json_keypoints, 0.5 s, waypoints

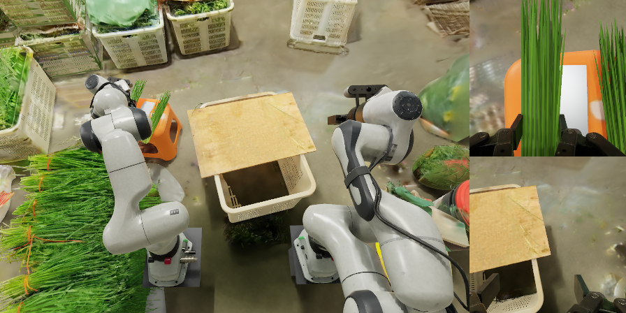R 350 -360 407, 48 -2 -88, 0 -100 3, 88. L 754 592 5, 37 -11 -92, -23 -97 3, 45. Camera -197 45 1205, 46 -1 -89, -2 -100 0
{"right": {"points": [291.7, -357.4, 511.9, 349.6, -306.5, 405.3, 349.5, -414.2, 408.3]}, "left": {"points": [710.3, 606.2, 116.1, 746.7, 560.9, 6.3, 761.6, 624.0, 4.3]}}

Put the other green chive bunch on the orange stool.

{"left": {"points": [722.9, 627.6, 74.4, 767.8, 604.7, -35.2, 773.1, 629.0, -35.3]}}
